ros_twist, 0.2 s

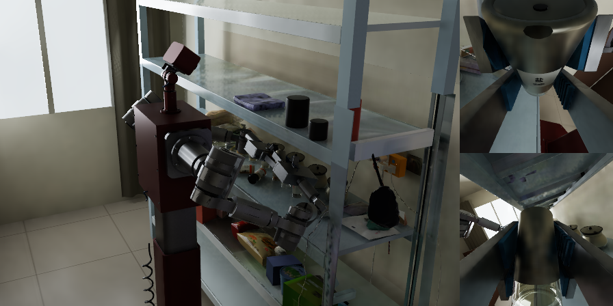R 427 55 191, 3 97 24, 94 5 -35, 39. L 416 37 159, -1 -99 -16, -94 -5 34, 39. Base. Camera -497 -1501 863, 39 85 -34, 91 -42 0

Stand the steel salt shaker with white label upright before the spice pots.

right_twist: {linear: {x: 0.006, y: -0.003, z: 0.020}, angular: {x: 0.12, y: -0.04, z: -0.02}}
right_gripper: {position: 0.056}
left_twist: {linear: {x: -0.001, y: 0.000, z: 0.014}, angular: {x: 0.13, y: -0.06, z: -0.02}}
left_gripper: {position: 0.027}
cmd_vel: {linear: {x: 0.000, y: 0.000}, angular: {z: 0.00}}
